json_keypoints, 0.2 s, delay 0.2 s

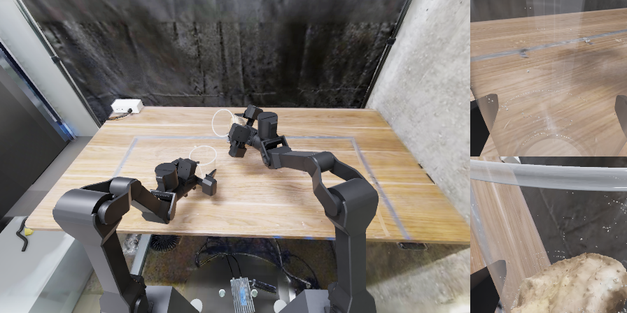R 547 24 184, 77 63 -14, 45 -38 81, 73. L 429 125 78, 84 -49 -23, -49 -87 3, 73. Camera -50 -1 642, 69 2 -72, 2 -100 -1
{"right": {"points": [455.5, -51.9, 199.9, 526.2, 41.1, 146.0, 568.4, 6.0, 221.0]}, "left": {"points": [328.1, 183.4, 105.4, 406.3, 84.5, 79.4, 452.3, 165.4, 76.8]}}

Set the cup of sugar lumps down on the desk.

{"right": {"points": [455.5, -51.8, 199.9, 526.4, 41.0, 146.6, 568.0, 6.5, 220.4]}, "left": {"points": [337.6, 175.9, 163.4, 405.3, 79.9, 111.9, 453.8, 156.9, 112.5]}}
